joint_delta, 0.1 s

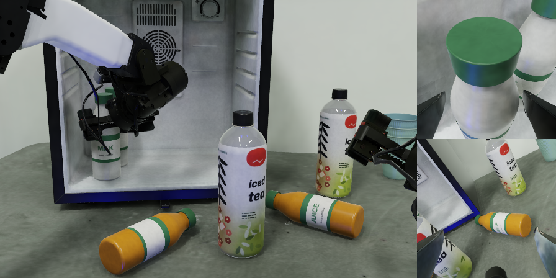R joints 5 7 12 -16 -10 29, 231 -248 177, 94 27 -22, 12 -85 -51, 88. L joints -26 119 96 -45 -59 -66, 480 236 141, 52 69 -50, 79 -61 -1, 78. Camera -339 -108 346, 96 15 -25, 16 -99 0

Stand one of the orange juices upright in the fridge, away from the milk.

L467504517432490437501
